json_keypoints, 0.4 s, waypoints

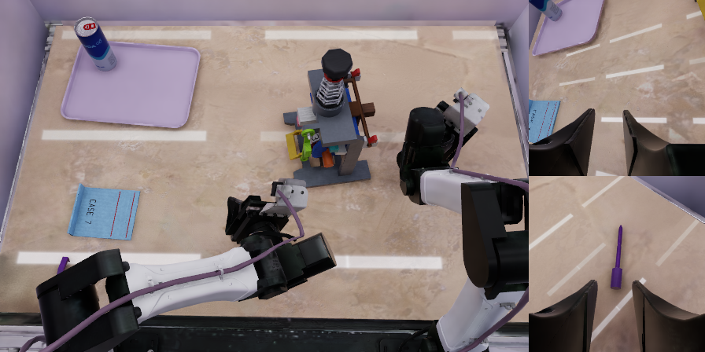R 452 -376 53, 66 -68 -32, -72 -70 -1, 36. L 265 54 115, 92 29 -28, 11 -85 -52, 27. Camera 1 -10 907, 37 3 -93, 2 -100 -2
{"right": {"points": [372.0, -295.2, 91.0, 471.8, -356.7, 53.1, 431.7, -395.9, 52.5]}, "left": {"points": [154.7, 19.8, 148.2, 267.4, 34.0, 102.8, 262.3, 74.2, 127.4]}}

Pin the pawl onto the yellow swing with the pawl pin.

{"right": {"points": [371.6, -295.8, 92.7, 471.5, -356.5, 53.9, 432.0, -395.5, 53.1]}, "left": {"points": [140.9, 70.1, 163.0, 241.0, 97.6, 98.2, 239.0, 134.4, 128.2]}}
